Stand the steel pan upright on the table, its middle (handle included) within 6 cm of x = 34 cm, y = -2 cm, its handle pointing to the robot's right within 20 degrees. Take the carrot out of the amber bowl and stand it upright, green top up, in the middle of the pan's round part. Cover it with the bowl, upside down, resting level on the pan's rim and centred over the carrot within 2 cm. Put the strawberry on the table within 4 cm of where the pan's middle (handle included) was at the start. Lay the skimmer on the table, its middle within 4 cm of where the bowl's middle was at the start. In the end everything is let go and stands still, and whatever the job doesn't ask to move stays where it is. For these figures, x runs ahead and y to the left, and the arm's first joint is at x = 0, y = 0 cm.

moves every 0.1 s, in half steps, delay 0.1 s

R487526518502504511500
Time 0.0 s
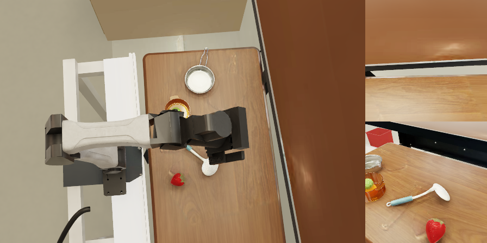C577 R532766297574567504505500400074

R473554535502510521500
R459564562509524533500
R453570574513538541500
R449584579516552550495
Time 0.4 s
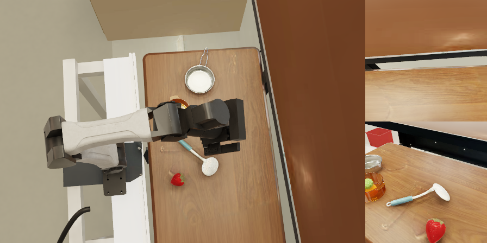C577 R527771305567574504503503400074

R454582580518562551495
R452584581519566553489
R451586588521568554493
R447588592520568555486
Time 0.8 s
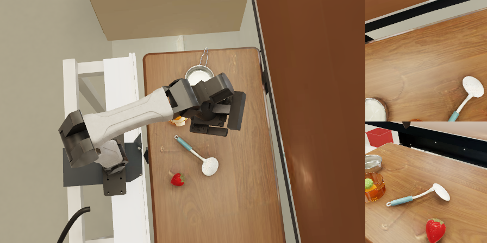C577 R517784319540591496477506403060

R443590599521568557493
R433596595520564555487
R423600588519562557494
R436584567513546544487
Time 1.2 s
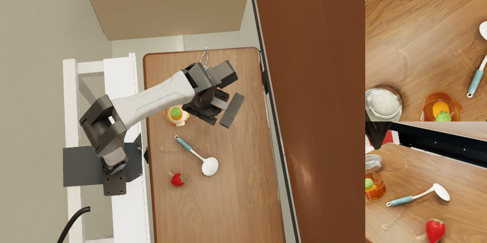C577 R509797333514599496448504415041

R452574547508532530493
R469552527505520518491
R474542509500512514500
R473540496497506515500
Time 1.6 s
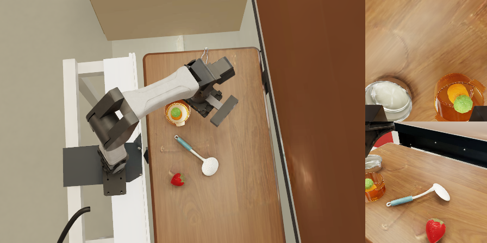C577 R506803341504600502435504424026

R475540494495502514500
R473540493494502515500
R473540493494500515500
R474538492494500515500
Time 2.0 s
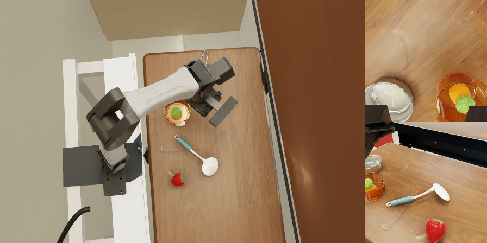C577 R506804341504600502434504425025

R473536493495500514500
R474534492495500514500
R472534490495500514500
R474532492495500514500
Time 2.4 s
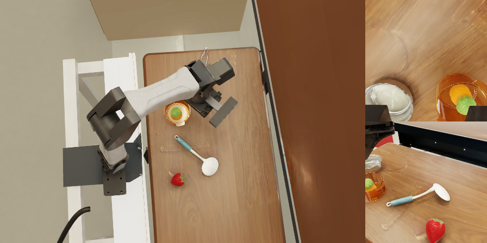C577 R505805341504600502433504425025

R477526494496500512500
R487514498497500508500
R493506500
hold
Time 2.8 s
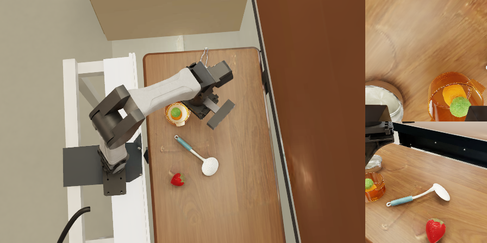C577 R503809340498600500433499425025

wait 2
R499526494
R499550492500502500500
R497556490
R494546491
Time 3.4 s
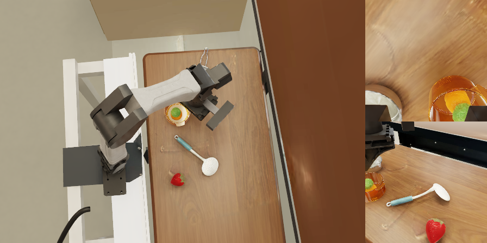C577 R502814340499600500433499426025

R501526496
R506516499
R506508499
R506504499
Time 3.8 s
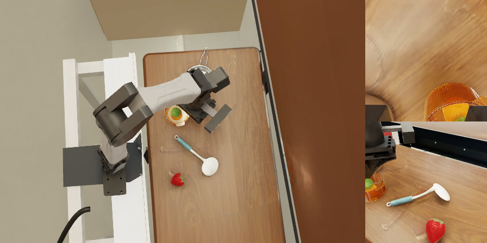C577 R501819340498600500433498426025

R503502500
R504500501
R506500499
R506500499
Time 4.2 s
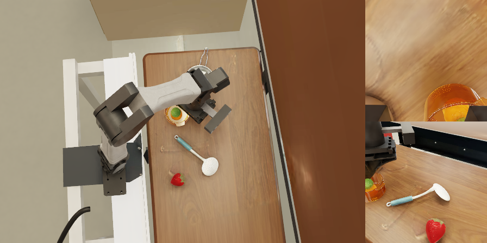C577 R501819340498600500433498426025

R503500500
hold
hold
R501500498500502500475
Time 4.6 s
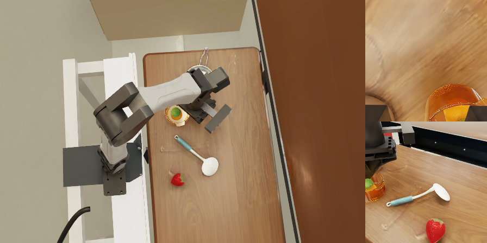C577 R502819340498600500433499426025

R501500498500502500475
R501500498500502500489
hold
hold
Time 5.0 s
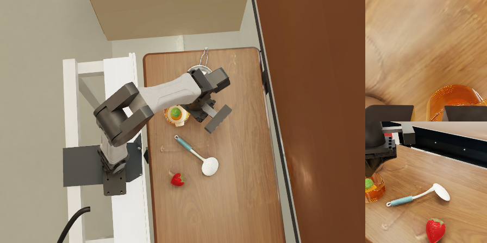C577 R502819340498600500433499426003

hold
R517468507501488498497
R532436513502478494497
R563428522504440491497
R587434529508406489498
R586456524504380491498
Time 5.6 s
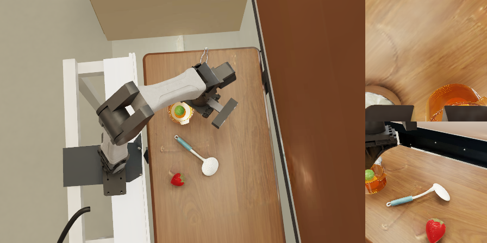C577 R506812341497600500443498418003

R576472517502366494498
R573482522502358494498
R575490529502354494498
R565508526503382492498
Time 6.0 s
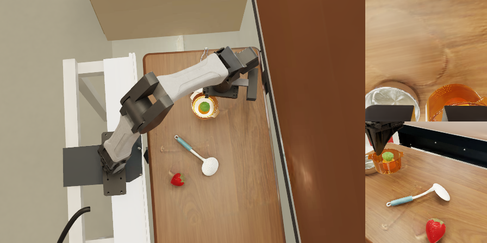C577 R519810345498600499499499400003

R553526525503410492498
R533526516502444494498
R522522513502466494498
R503518507501480498498
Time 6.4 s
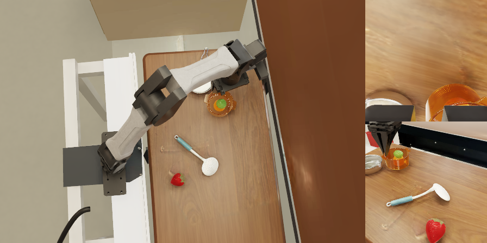C577 R525815347499600499538500407003

R488524499498486503498
R489526485495492507498
R501522478497498505498
R508514486
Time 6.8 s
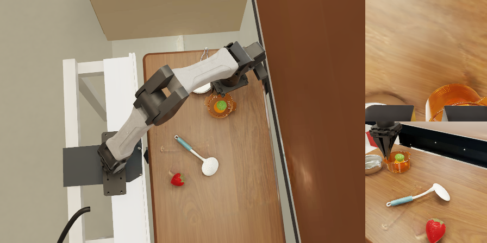C577 R525818346498600499541500409003

R507510490
R502508494
R500508497499494502498
R500508497499494502498
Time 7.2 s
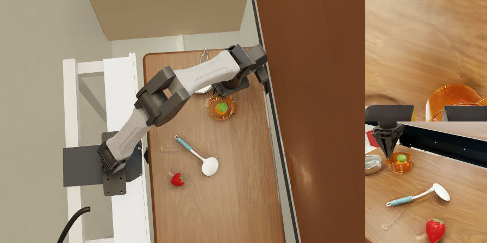C577 R526819345498600499540500408003

R500508497499494502498
R498508499
R498508499
R498506499
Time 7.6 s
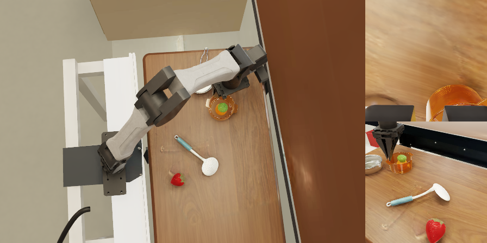C577 R526819344498600499541500409003

R498504499
R498504499
R498504499
R497504500
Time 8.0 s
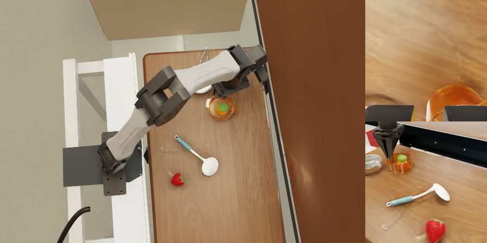C577 R526819344498600499542500409003

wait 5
R498502499500500500518
R498502499500500500518
R498502499498500499515
R503492500
R509482504
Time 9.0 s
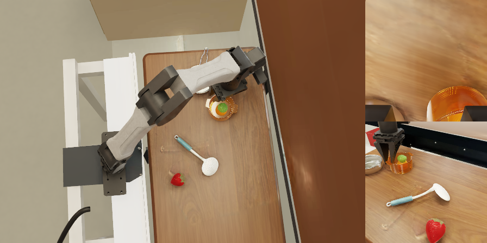C577 R525822344495600498542500409021

R509482504
R508482506
R518442510505500489500
R526400516509500484500
R511378488507524480500
R488372458504546476500
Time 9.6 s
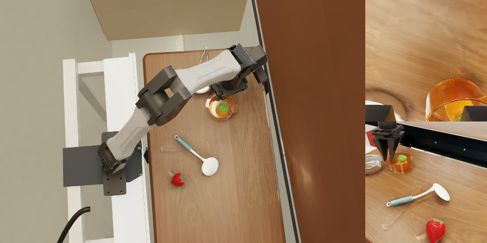C577 R525817344495600497542499409021

R463400417501576474500
R447440384500598476500
R439482371499610477507
R434504371499614477507
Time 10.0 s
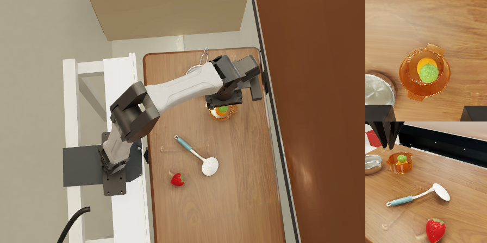C577 R519802330508600499508498400022

R436516379501608478509
R441520385501600478500
R459522415499572484508
R471522440500544490505
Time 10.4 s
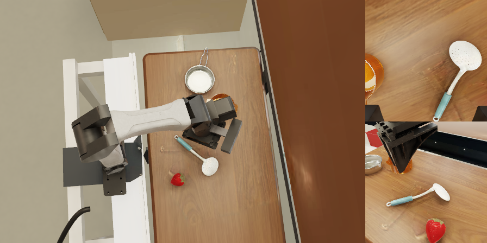C577 R508805310517598491456500410033

R489518470499522494506
R492514484500512497500
R496510495500506497500
R496510495
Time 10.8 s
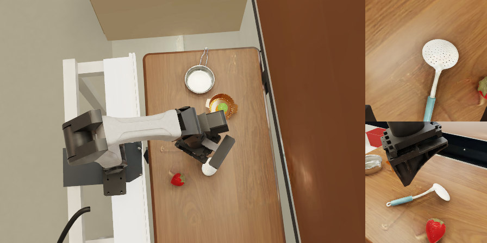C577 R506808305518598489446500416039

R494518498500504503500
R490526503501504508500
R489524502501504508500
R489520502501504508500
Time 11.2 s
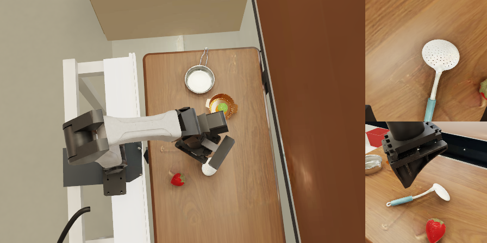C577 R506809305518598488445500416039

R490514500503502507500
R493510503504502505500
R493510503502504504500
R494510501502504504500
R493510500
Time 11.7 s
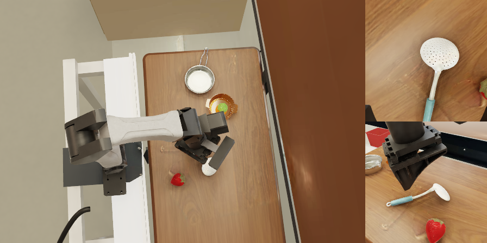C577 R505811305517598488445499417039

R496506499
hold
hold
hold
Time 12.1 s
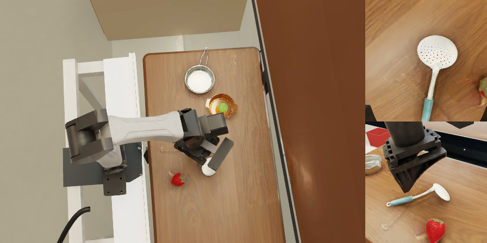C577 R505812305515598488444499417039

hold
R496534499500498500500
R492568497
R486576495498496506500
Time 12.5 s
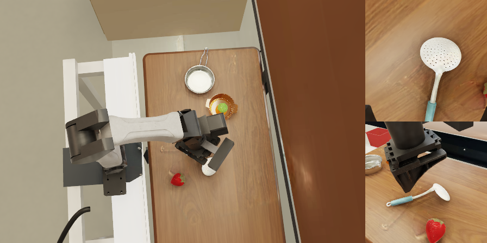C577 R506815305518598489444501417039

R488564496499496509500
R500536500
R504522501
R501510498
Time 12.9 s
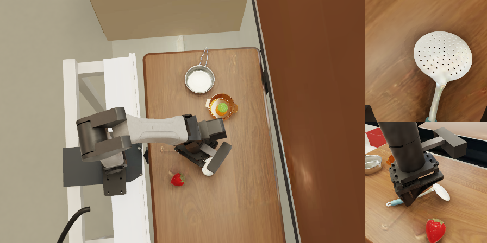C577 R505825305515598489443499418039

R500504497
hold
hold
hold
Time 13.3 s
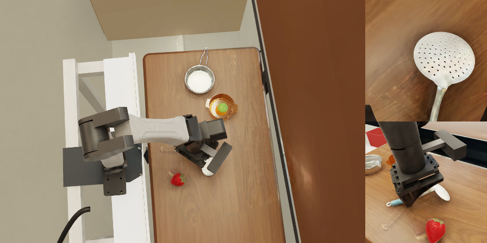C577 R505826305515598489443499418039

R498500499498496499461
R500500500498496499461
R500498500498498499476
R500498500498498499490
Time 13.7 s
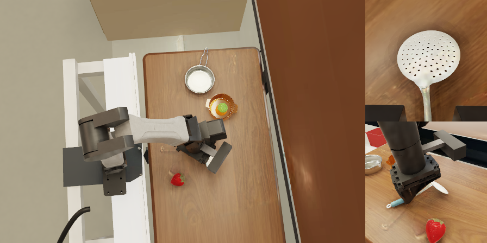C577 R505826305515598489445499417011

R502498501500500500490
R502498501500500500490
R512464514500496493490
R523428526500494486490
R516414565503496482490
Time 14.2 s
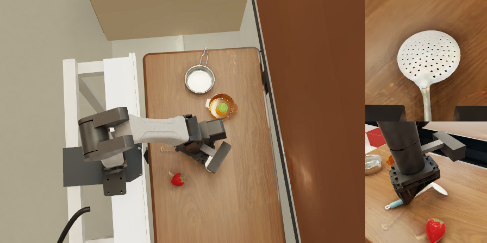C577 R503825305512599489446497416011

R515412601506500477490
R486442627506506485490
R469468637503512492490
R469486635503516492490
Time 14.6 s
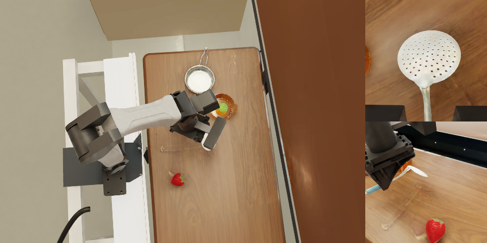C577 R498816320515598490454498411011

R478498629504520491490
R481522582500520493490
R484540543498518496490
R499538519498516496490
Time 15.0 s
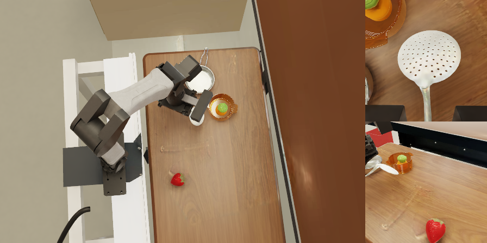C577 R491818338516598490454499411011

R500538500497514498490
R501530496497510498490
R502522497497506498490
R506518492497510500490
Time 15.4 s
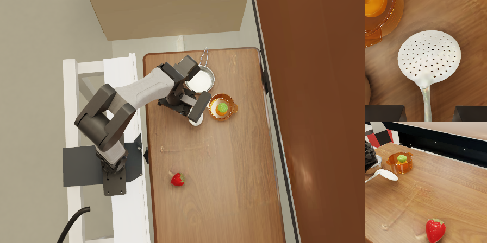C577 R491823339516598490450499413011

R512516489499514502490
R510514490500512500490
R509512491500510500490
R503508495500508500490
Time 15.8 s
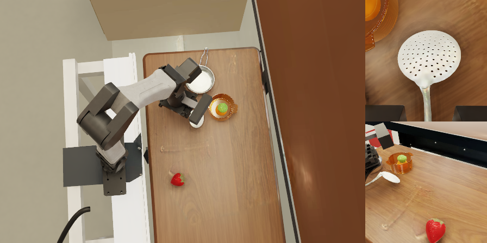C577 R491825339516598489448499415011

R502506497500506500490
R504506498500506500490
R502504497499506502490
R504504498500508500490
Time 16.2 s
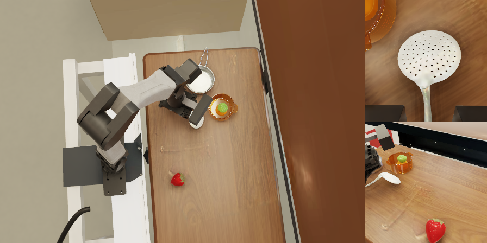C577 R491826338516598489448499415011

R503502500500506500490
hold
hold
hold
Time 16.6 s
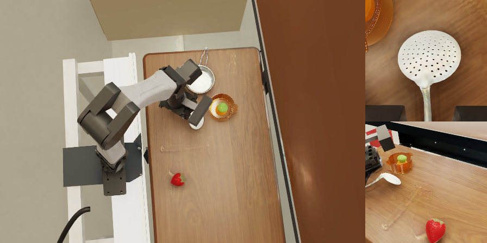C577 R492826338515598489446499416011

R501502498500500500520
R501502498500500500520
R500502500500500500518
R509502511
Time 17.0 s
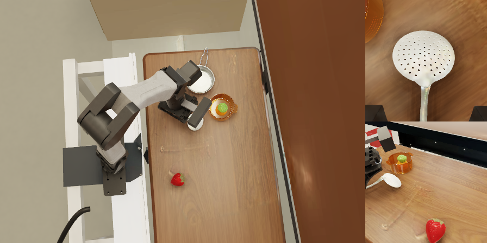C577 R490826336513598487445496416029

R509502511
R508502513
R518464523509500491500
R530424534515500486500
R538394536512472489500
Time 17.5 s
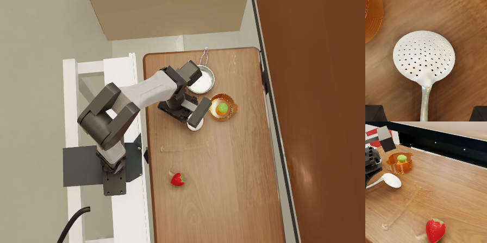C577 R490825336513598486445495416029

R546376539513444492500
R553398540508414499500
R553428535500394507500
R555452534496380512500
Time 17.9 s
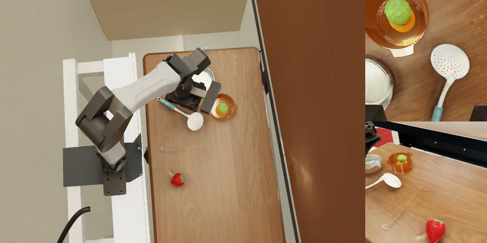C577 R497810341516598492465498406029

R557468530494374513500
R561470531496372512505
R565470533499370512505
R568476536499370512505
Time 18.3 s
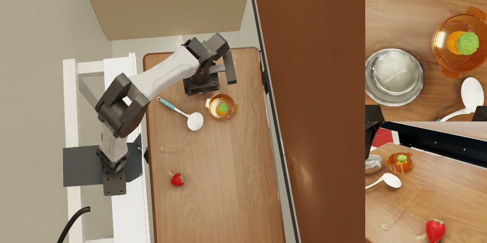C577 R506807346511599495521493403032

R570484537499370512500
R576490541500370510500
R579494544502370511500
R572500541503398507500
